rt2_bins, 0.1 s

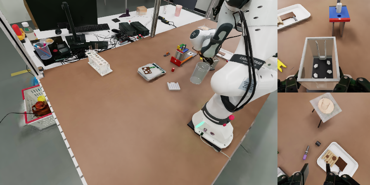R 488 -248 311, 7 -35 -94, -64 -74 22, 39. L 295 14 73, -31 -66 -68, -90 43 -1, 67. Camera 4 1103 672, 47 -47 -75, -64 -76 8

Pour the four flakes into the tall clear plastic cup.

0 128 128 128 128 128 128 141 128 130 133 140 123 128 176
